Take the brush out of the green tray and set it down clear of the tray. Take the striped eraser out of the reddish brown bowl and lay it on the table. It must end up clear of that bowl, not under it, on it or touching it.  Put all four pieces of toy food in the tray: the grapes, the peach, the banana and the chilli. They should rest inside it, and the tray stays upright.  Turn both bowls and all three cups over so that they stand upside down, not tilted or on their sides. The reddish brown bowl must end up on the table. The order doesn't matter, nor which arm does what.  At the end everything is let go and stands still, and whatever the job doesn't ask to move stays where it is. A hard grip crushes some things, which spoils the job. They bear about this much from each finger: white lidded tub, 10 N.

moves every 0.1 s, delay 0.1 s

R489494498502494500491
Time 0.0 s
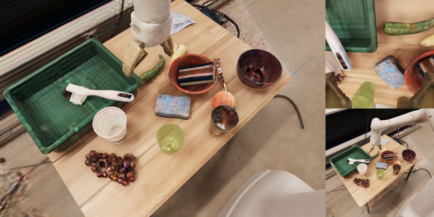C563 R488619341495598479576518563161e581522340

R478489495504487500491
R469492492505485501470
R467497492505485500474
R468502492504486500461
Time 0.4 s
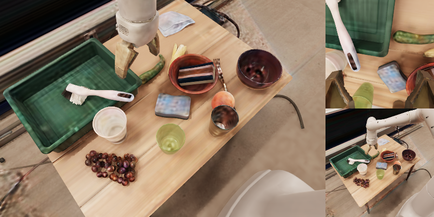C563 R480617339497599484563514576136e573522338

R467505490504486500473
R469507491504486500461
R468508490504486500473
R469509491504486499464
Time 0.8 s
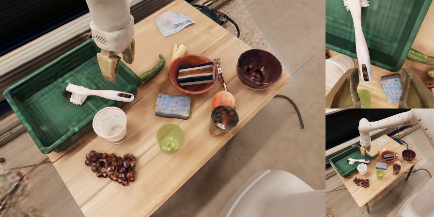C563 R467618336500599490546509588086e561524335

R469509491504485499476e465504487
R481506494503491500488e478499490
R484505495503493500500
R483506496503492500500
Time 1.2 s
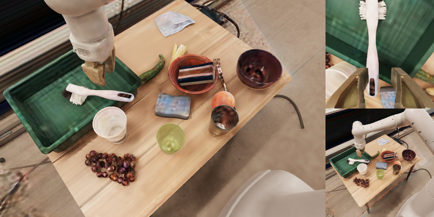C563 R458620333501600495531505595057e550526332

R481507494502492500500
R489506496501495500500
R492506498501496500500
R492507499502495500500e489499494
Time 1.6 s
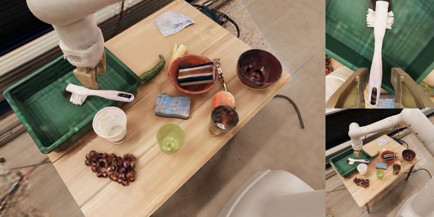C563 R452622332501600497522502598057e544527330

R492508498502496500500e488499493
R494505497501496499500
R495503498501497500500
R496505498501498500500
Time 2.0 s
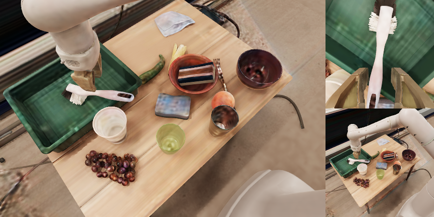C563 R449624331501600500516500599057e541527328

R496505499501498500500
R495505499501497500500
R496504499
R498503499
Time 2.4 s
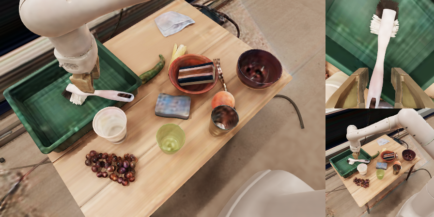C563 R448626331501600501513499599057e540528327

R499502500
hold
hold
hold
hold
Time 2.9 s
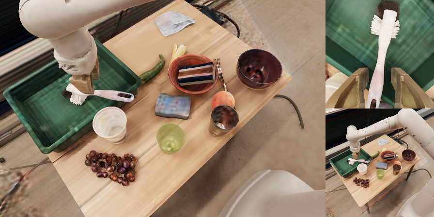C563 R448626331501600501512499599057e539529327

hold
R500510501
R500517502
R501519501
R501511501
R502510500
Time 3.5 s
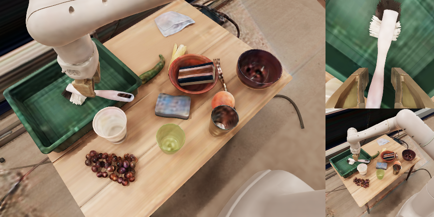C563 R447632331501600501512499599057e538531328

R501510500
R502510500
R501508501
R501507501
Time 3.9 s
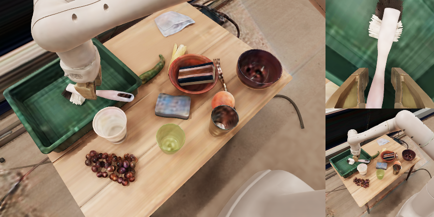C563 R447635331501600501512499599057e537533328

R501506500
R501506500
R501506500
R501505500
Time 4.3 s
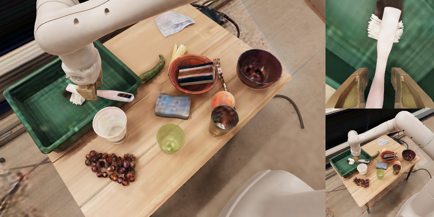C563 R447637331501600501512499599057e537534328

R501502500500500499460
R501501500500500499460
R501501500500499500460
R501501500500499500476
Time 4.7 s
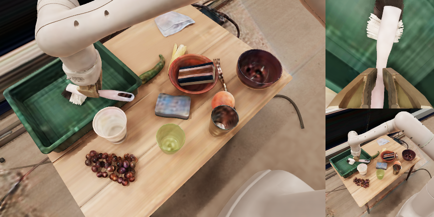C563 R447638331501600501512499599023e536535328

R501501500500500500480
R501501500500500499480
R501501499500500499480
R501501499
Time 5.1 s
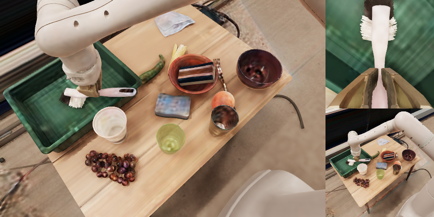C563 R447638331502600501512498599020e536535328

hold
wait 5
R501487500
R501473500500501500490
R498452503502508503490
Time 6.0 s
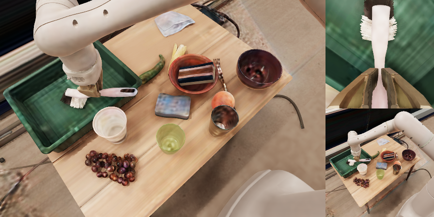C563 R448636331503600501512499599020e537533328

R498440505505516505490
R502437513506518505490
R506439521506517505490
R511452529505515504490
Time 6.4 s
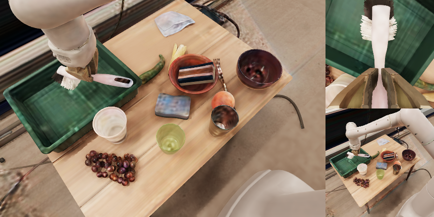C563 R449616333500600506533494594020e542523326

R515464533505514504490
R516476535504513504490
R516480536504512503490e517484500
R510488523503507502490e509487497
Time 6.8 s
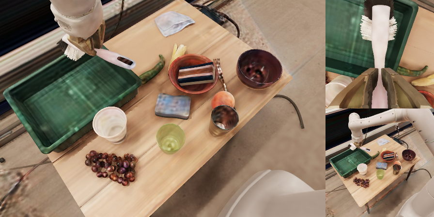C563 R454605345498599512552491585020e550516326

R509489521503506502490
R511490525503509503490
R516491535504512503490
R517492537504512503490
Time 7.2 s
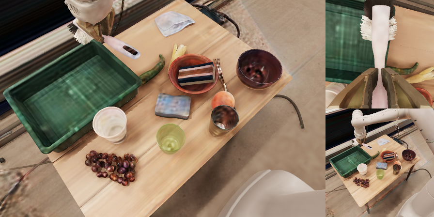C563 R459602355498599516562489578020e553513327

R516494535504511503490
R517496535504511503490
R517499535504511503490
R517501535504511502490
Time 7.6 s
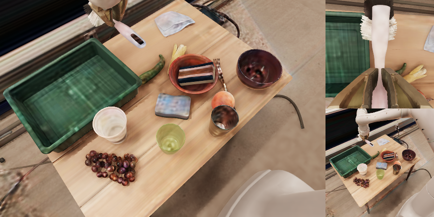C563 R465602368497598521574488566020e557513329

R517504535504512502490
R516506534504512503490
R517510533504511503490
R516513532504511502490
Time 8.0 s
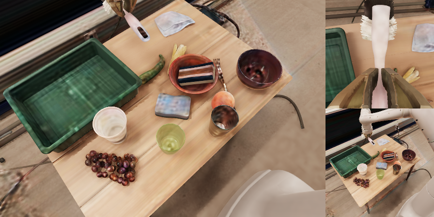C563 R471605381498596526584487552020e560515331

R515518528503511502490
R513522525503511502490
R512526521504511502490
R509528518504511502490
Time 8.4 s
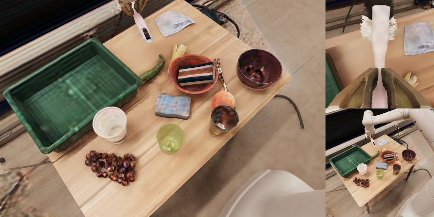C563 R476613391501595531592488537020e560519334

R507531512503511502490
R505532510503511502490
R504533507503510502490
R502534505504510502490
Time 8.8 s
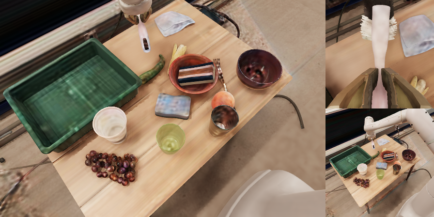C563 R478627396503594535597489520020e557525336

R500531502503509501490
R499526501502507501490
R498520502503506501490
R499510502502503501490
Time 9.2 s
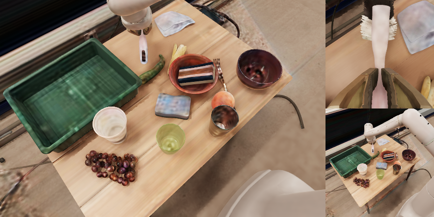C563 R479639396506592538599490507020e552532338

R498507501
R499507502501501501490
R500509502
R499507502
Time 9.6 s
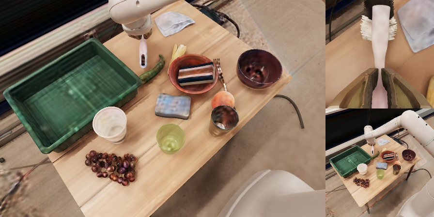C563 R479644396507592538599491504020e551534338

R499504502
R498503503501501501490
R498502503
R498503502
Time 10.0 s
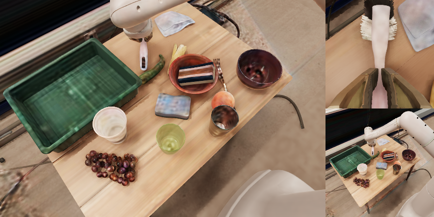C563 R479647396507592538600491503020e550536338

R498502502
R498500502
R498499502501500501524
R498499502501500501524
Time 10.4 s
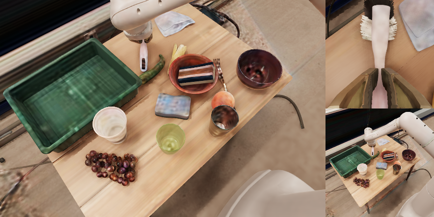C563 R479648396507592539600491503022e549537338

R499498502500500500519
R499498502
R498498501
R499498501
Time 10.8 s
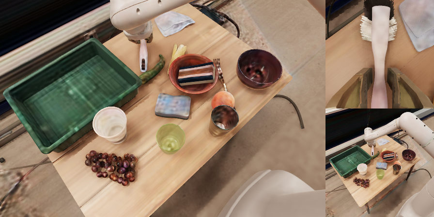C563 R479648397507592539600491503043e549537338

R499498501
R499498501
R499498501
R499498501
R499498501
R499498501
R499498501
R499498501
R499498501
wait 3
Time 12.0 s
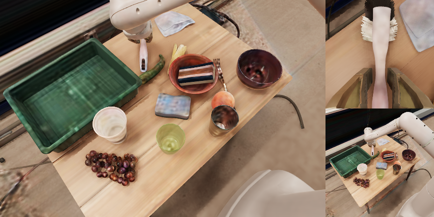C563 R479648397507592539600491503043e549536338

hold
R499484493
R498469486
R497460485500506501500
R497461487501512501500
R500468487501515501500
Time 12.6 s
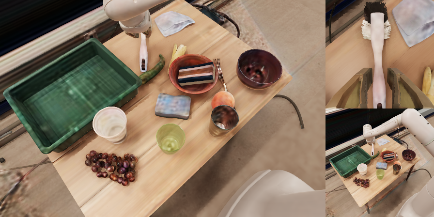C563 R479636393510592539600491496043e551530336

R503473487500518501500
R510479485500519501510
R514484482501519501510
R518490479500519501512
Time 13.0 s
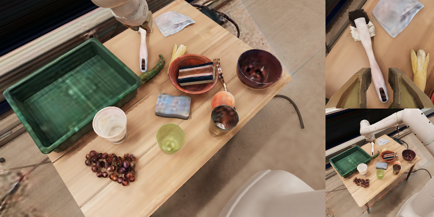C563 R482626387518592536595493469049e551525333

R519493479500518501508
R521495480500519501511
R523496481500519500508e503486494
R523498480500519500511e503485493
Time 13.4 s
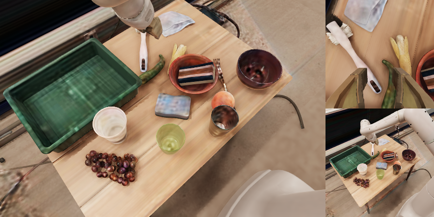C563 R490623379526592530582495443063e553521332

R521497481501519501507
R521498480500519501510
R523498480500519500507
R524499481500519500511e506487495
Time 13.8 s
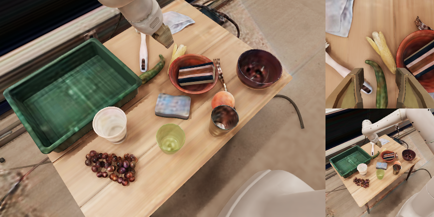C563 R499622371532592522562497422075e555516331

R524500481500519501508e507486494
R522499482501519500507
R522501480500519500500
R524502481500520501500
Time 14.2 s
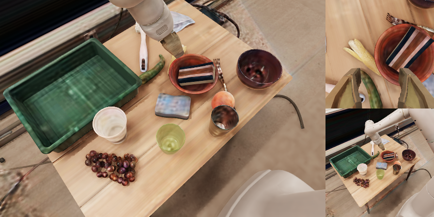C563 R508622363537592512537498407086e558512329

R524502482500520501500
R515501490500511500500e506491496
R513504491500509500500e503492496
R513505488501511500500
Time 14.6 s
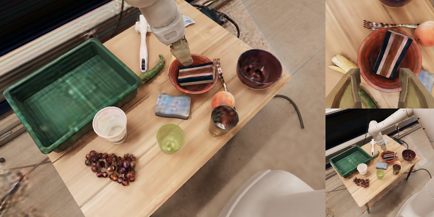C563 R516623357537593504515498401087e563509329

R514505489500511500500
R509502494499507500500
R507505497500506500500
R506508497500507500500
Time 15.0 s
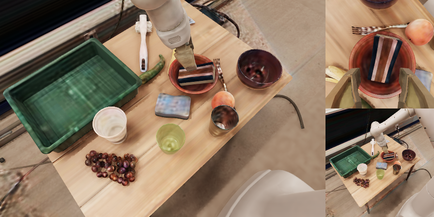C563 R520625354537593500502499400087e565508329

R506508497499506500500
R506508498500505500500
R506507498500505500500
R506507497499504499500
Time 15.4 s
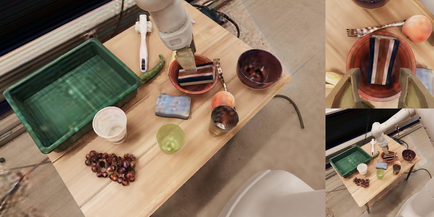C563 R521627354536593497494499400087e566509330

R505507497499504499500
R505507498500504500500
R505506499500503500500
R504504499
